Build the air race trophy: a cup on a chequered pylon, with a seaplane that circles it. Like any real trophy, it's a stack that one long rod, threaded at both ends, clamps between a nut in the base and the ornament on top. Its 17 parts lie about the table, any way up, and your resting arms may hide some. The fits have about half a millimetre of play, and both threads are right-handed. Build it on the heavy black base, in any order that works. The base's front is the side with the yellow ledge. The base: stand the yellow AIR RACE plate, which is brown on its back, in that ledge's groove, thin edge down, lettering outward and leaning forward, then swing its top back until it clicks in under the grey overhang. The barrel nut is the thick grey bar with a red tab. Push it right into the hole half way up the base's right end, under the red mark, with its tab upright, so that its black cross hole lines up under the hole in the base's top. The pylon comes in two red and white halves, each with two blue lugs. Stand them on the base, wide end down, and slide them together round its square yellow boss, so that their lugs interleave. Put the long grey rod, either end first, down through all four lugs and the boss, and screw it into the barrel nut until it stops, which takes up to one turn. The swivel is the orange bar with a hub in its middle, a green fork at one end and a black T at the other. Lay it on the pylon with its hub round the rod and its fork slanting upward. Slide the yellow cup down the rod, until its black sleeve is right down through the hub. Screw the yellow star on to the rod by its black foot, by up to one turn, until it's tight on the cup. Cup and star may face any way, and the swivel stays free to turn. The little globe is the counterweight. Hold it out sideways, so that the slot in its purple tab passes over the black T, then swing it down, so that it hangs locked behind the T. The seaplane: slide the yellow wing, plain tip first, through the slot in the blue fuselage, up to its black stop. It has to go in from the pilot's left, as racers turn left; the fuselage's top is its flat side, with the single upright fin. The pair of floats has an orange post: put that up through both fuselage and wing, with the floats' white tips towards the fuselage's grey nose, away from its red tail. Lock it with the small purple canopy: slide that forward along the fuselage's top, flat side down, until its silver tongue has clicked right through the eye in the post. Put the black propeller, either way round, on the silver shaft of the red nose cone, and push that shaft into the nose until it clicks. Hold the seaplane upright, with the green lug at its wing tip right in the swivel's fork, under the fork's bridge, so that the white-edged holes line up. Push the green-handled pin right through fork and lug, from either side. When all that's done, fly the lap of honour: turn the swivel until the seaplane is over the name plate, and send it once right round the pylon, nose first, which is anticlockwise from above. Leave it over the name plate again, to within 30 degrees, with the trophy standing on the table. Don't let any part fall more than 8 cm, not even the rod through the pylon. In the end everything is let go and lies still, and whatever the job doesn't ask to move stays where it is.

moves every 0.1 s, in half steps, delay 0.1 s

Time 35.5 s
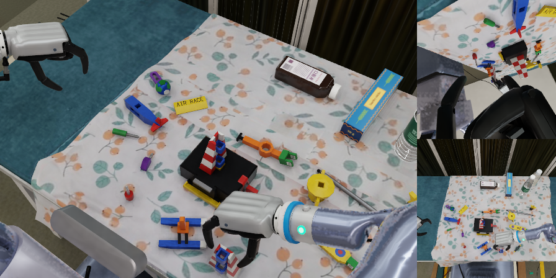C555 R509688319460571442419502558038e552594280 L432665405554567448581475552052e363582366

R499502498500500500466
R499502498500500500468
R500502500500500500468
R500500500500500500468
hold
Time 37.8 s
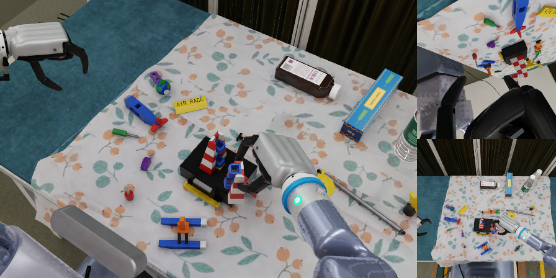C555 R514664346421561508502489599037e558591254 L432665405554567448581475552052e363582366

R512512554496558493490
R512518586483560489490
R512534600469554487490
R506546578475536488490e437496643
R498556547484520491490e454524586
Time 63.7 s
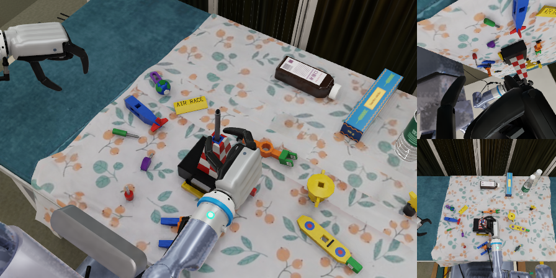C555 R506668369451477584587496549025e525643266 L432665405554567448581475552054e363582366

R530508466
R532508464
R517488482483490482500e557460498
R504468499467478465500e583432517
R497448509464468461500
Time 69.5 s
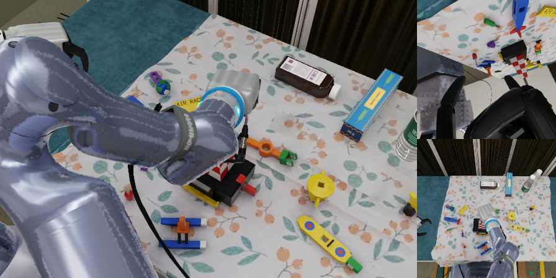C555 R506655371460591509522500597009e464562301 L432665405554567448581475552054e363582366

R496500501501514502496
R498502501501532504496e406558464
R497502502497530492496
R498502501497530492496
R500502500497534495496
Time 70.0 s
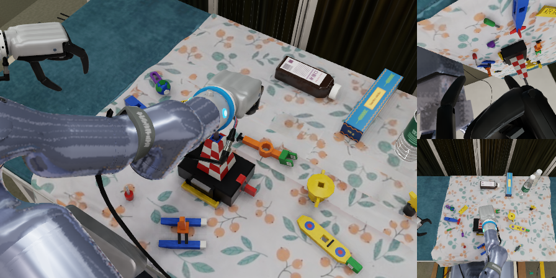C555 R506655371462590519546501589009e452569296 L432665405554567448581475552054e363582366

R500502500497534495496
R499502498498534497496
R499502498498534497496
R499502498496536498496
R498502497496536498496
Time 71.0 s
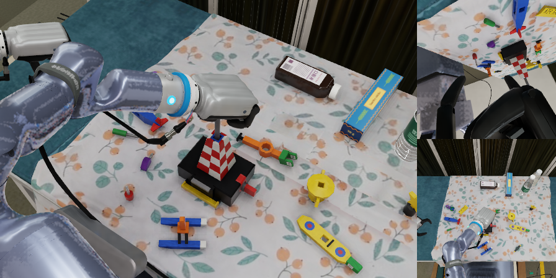C555 R506655371483591538591500541009e453577299 L432665405554567448581475552054e363582366

R501504497497538502496
R501504497496522501496e543524536
R501504497498506501496e523502516
R502502499
hold
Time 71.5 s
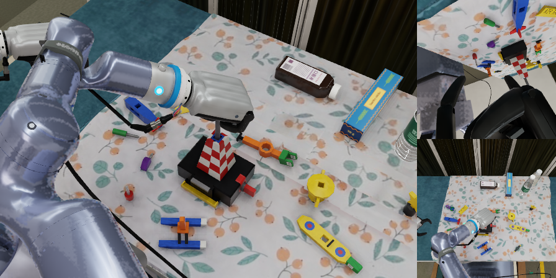C555 R506655371490591540597500525009e460582306 L432665405554567448581475552055e363582366

hold
hold
hold
hold
hold
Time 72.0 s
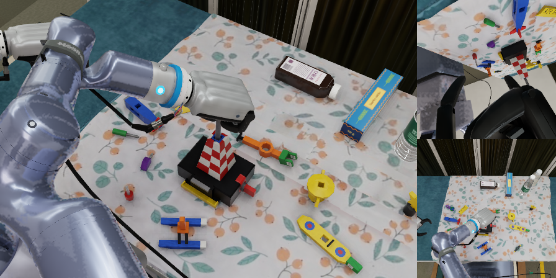C555 R506655371489591540597500526009e460581306 L432665405554567448581475552055e363582366

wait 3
R497502499498500501530
R497502499498500501530
R499502498500500500518
R499500498500500500505
hold
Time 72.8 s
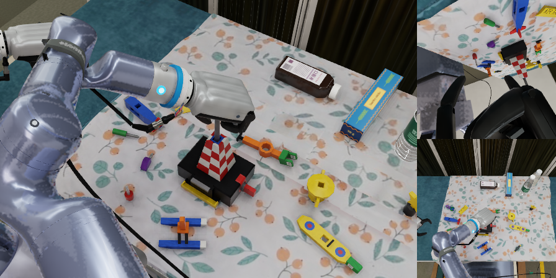C555 R506656370489591539597501526027e460581306 L432665405554567448581475552055e363582366

hold
hold
R499498498492474496500
R498498497486448493500
R494496502492438496500
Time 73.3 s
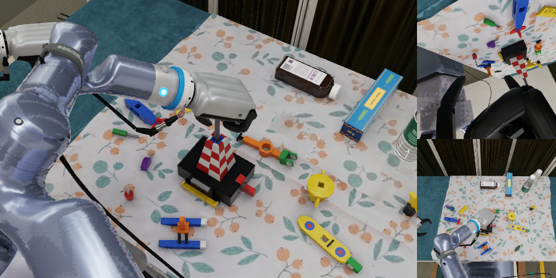C555 R506656370485594531591500542027e457577302 L432665405554567448581475552055e363582366

R493496504500436500500e476436456
R495496503501436502500e478456460
R493500497496432501500
R494498499498434501500
R499498498499434498500
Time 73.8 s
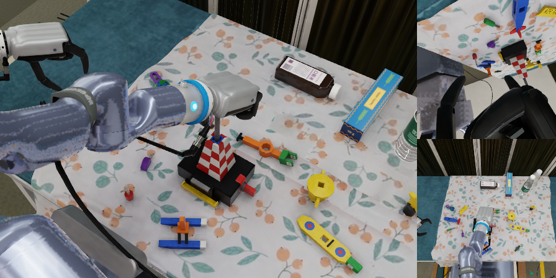C555 R506656370470594519557501582027e449574294 L432665405554567448581475552055e363582366

R499498498499430498500
R497494502502426499500
R497492502503424501500
R497494499504424502500e591518586
R499496498502428503500e614480592
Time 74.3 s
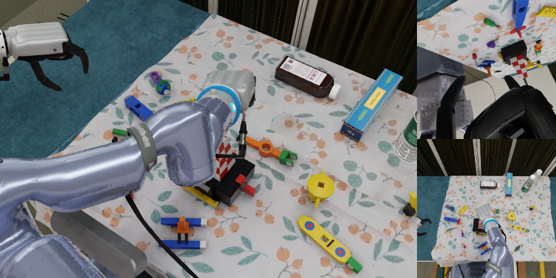C555 R505657370469595498500502600027e452592299 L432665405554567448581475552055e363582366

R503494501503440508500
R503496501502466506500
R505500497499492503500e528490513
R502500499498500501469e504490502
R497500499498500501469
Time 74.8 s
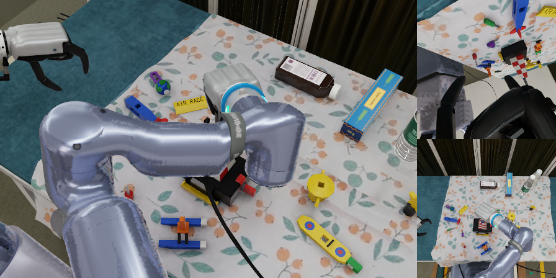C555 R506656370467594490474501596012e468590311 L432665405554567448581475552055e363582366

R500500500500500500491
R502500499500500500495
R502500499500500500495
R502500499500500500495
R500500500500516500495
R500500500500534500495
R497502499499538498495e437464463
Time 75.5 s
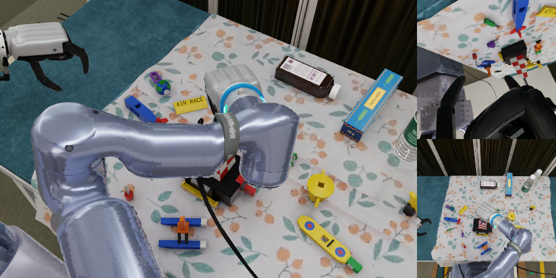C555 R506656370465593494485501599010e464588308 L432665405554567448581475552055e363582366

R497502499501538497495e443452461
R499500498500540500495
R499500498500540500495
R498500501499540498495
R497500499499540498495e465468458
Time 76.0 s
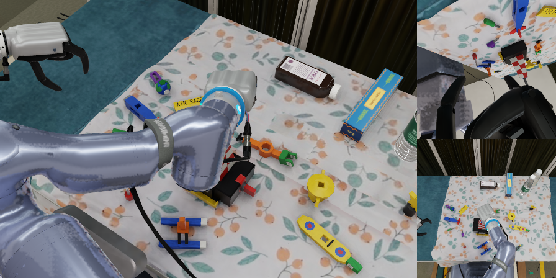C555 R506656370465594507521501598010e451581298 L432665405554567448581475552055e363582366

R497500499499538498495e474466465
R499500498500540500495
R497500499499538498495
R497500499499540498495
R499500498499540498495
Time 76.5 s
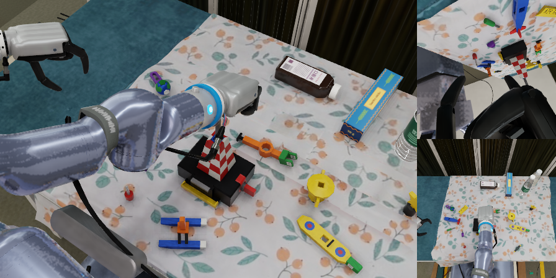C555 R506656370470594518553501585009e447575292 L432665405554567448581475552055e363582366

R499500498499540498495
R501500497500540500495
R501502497500542500495
R501502497500542500495e539490537
R502502499500540500495e546496544
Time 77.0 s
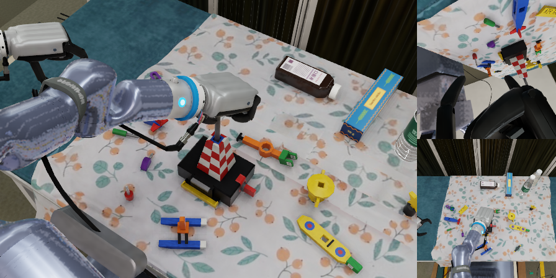C555 R505656370479594528580500560010e451574296 L432665405554567448581475552055e363582366

R502500499497538499495
R501502497498542501495
R501502497500542500495
R501502497500540500495
R501500497500524500495e546550532
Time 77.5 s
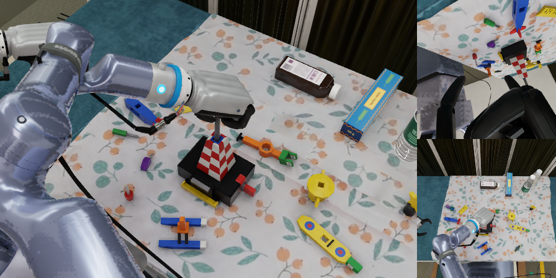C555 R505656371489594533595500530010e460580305 L432665405554567448581475552055e363582366

R502500496500508500495e522516514
hold
hold
hold
hold
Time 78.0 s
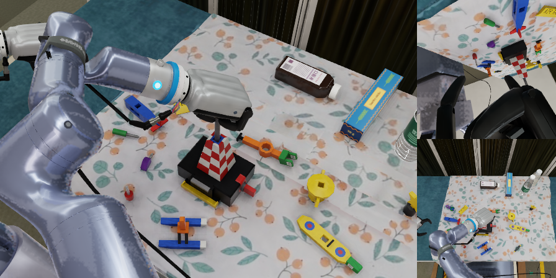C555 R505656370490594533596500527010e464584309 L432665405554567448581475552055e363582366

R500500500498502501529
R500500500498502501529
R500500500500500500517
R499502498500500500505
R497500502
R497500502
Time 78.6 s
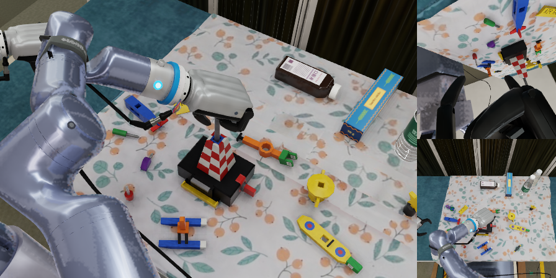C555 R505656371491594533597500526026e464583308 L432665405554567448581475552055e363582366

hold
R502500499499474498500
R503500498497448499500
R494492502501434502500e449396438
R489492502501430502500
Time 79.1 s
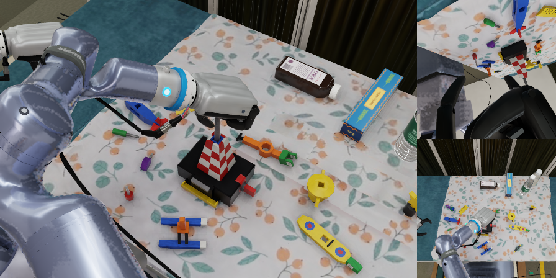C555 R507656370484594530587500549026e457576302 L432665405554567448581475552055e363582366

R487498499498430501500
R492496503499434503500
R497496502498434501500e427594452
R497498499499434498500
R497498495498428497500e481632501
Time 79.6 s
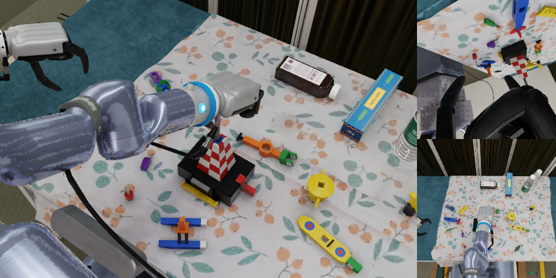C555 R507657369470594514549503587026e449576294 L432665405554567448581475552055e363582366

R494488506504426502500
R492484510507424503500e559562564
R496490505504424502500
R498492504503432505500
R502496499502438506500e618474575
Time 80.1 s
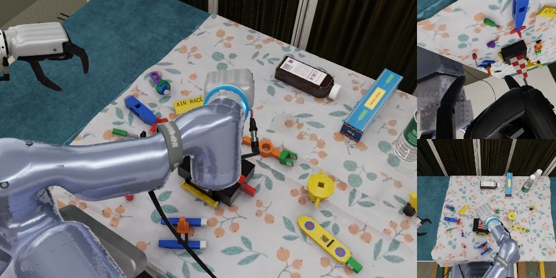C555 R506656370468594495490502599027e457591303 L432665405554567448581475552055e363582366

R500498500501464504500e575468544
R501494502502492506500
R498500501500498500470
R498500501500500500470
R498500501500500500491
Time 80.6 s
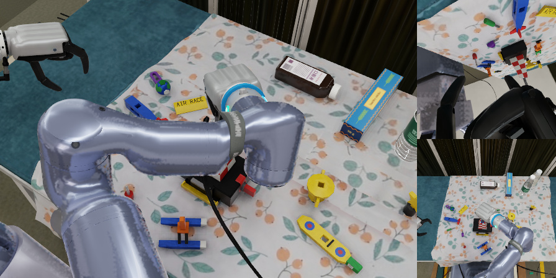C555 R506656370467594490475501597009e467589310 L432665405554567448581475552055e363582366

hold
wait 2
R500500500500516500496
R500500500500532500496
R497500499501538497496e437466463
R497500499501538497496e442456460
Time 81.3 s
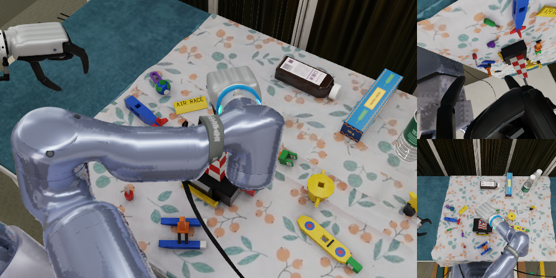C555 R506656370466594496492501600009e462587307 L432665405554567448581475552055e363582366

R497500499500540500496
R500500500500500500496
R500500500500500500496
R504500499499510503496
hold
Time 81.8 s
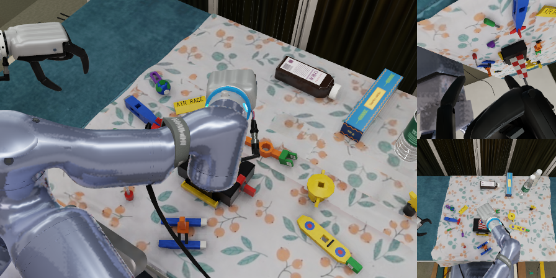C555 R506656370465594501507501600009e455583303 L432665405554567448581475552055e363582366

hold
hold
hold
R500500500500500500530
R500500500500500500530
R500500500500500500517
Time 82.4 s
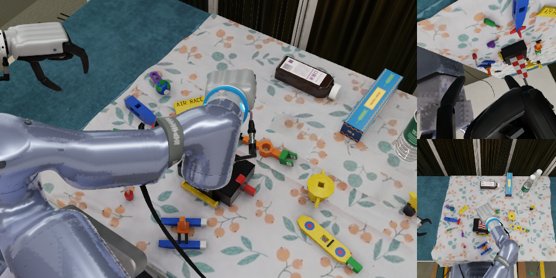C555 R506656370466594501507502600025e454583302 L432665405554567448581475552055e363582366

R500500500500500500505
hold
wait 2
R504484499
R512468499
R518456502
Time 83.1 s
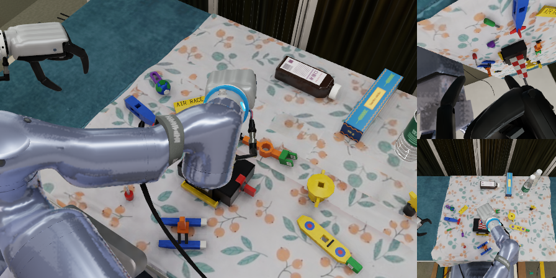C555 R507653370466594500507502600027e457581303 L432665405554567448581475552055e363582366

R519456499e519452504
R530514502508504523500e570490544
R541570504515508548500
R557604495515514548500
R557598503521512534500
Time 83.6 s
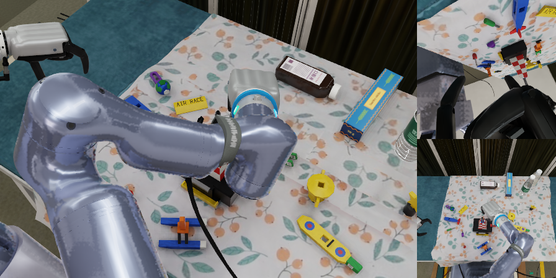C555 R515660371446583510511495599027e475582311 L432665405554567448581475552055e363582366

R564590505528514513505
R573586504532520493505e642544511
R571584505529522490500e677520495
R574572518531528499500e674548473
R578572520507534517500
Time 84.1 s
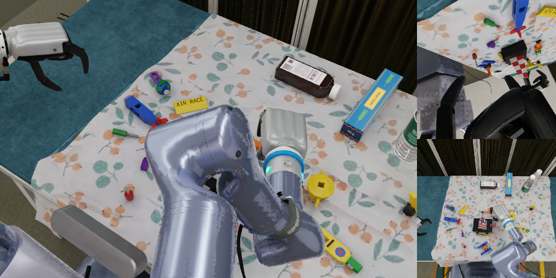C555 R531681374451579537523471593029e505596314 L432665405554567448581475552055e363582366

R568578519482534534500
R564576524471532536500e560494479
R565578522467534537500e562502473
R543546510480522523500
R517516501493506507500
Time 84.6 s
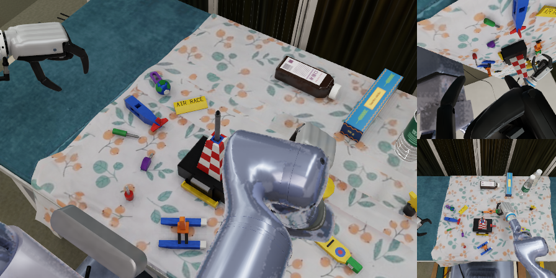C555 R546698379440571537552499586029e522600309 L432665405554567448581475552055e363582366

hold
hold
hold
hold
R492510506
R483516511
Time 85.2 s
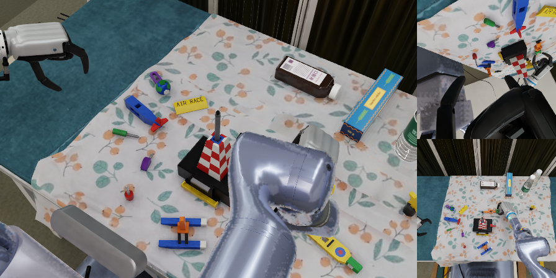C555 R546699379440571537552499586029e523601309 L432665405554567448581475552055e363582366

R483516507
R484512506
R487510509e508510494
R484512508e513510491
R489510505
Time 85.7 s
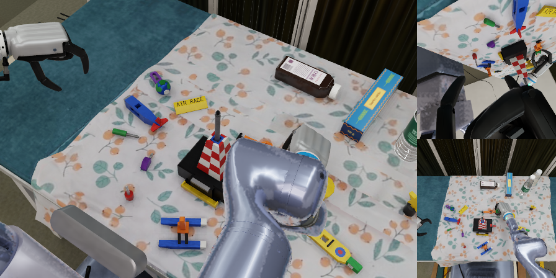C555 R542702381440571536551500586029e522604308 L432665405554567448581475552055e363582366

R495506503
R494508502
R494510502
R496510501500500500487e515510490
R497508499500500500487e522508486
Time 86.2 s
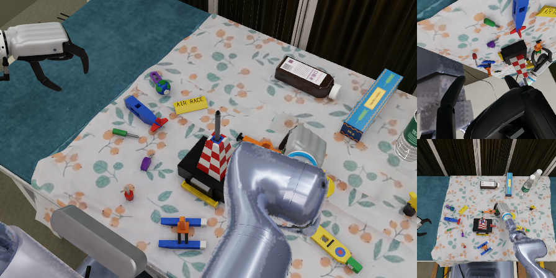C555 R540704382440571536551499586029e523606307 L432665405554567448581475552055e363582366

R500504500501502502491
R500504500
R500504500500500500482
R499504498500500500484
R499502498500500500491
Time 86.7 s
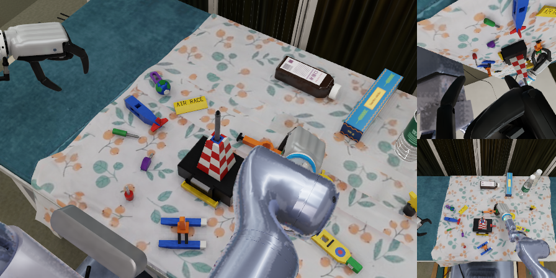C555 R541705382440571537552499586014e525606306 L432665405554567448581475552055e363582366

R499502498500500500491
R499502498498500501491
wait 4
R499478498
R499454498
R494428509502492499491
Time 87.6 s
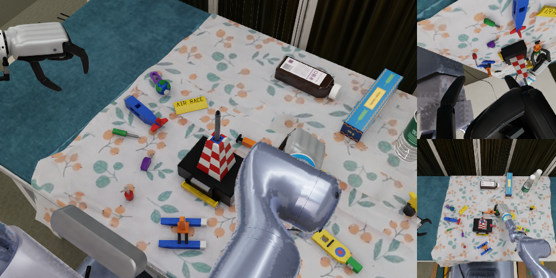C555 R540702380439571535552502586014e526602306 L432665405554567448581475552055e363582366

R486418514504482499491
R468410514504468502491e541424482
R457404512503460505491e549424469
R457398512505456504491
R460404508507454503491
